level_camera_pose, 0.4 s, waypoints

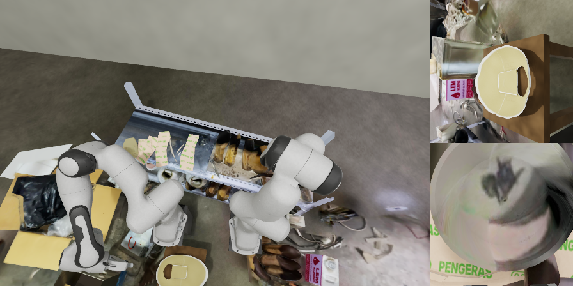R 414 1110 405, 0 100 0, -11 0 -99, 26. L -407 1141 -81, 76 64 -12, -63 77 9, 59. Camera 1527, 2 89 46, 100 -2 0
R603778351500600500489500401026 L398785230576564488437577509059

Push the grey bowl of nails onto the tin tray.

R609786351500600499487499401026 L398785230576564488437577510060
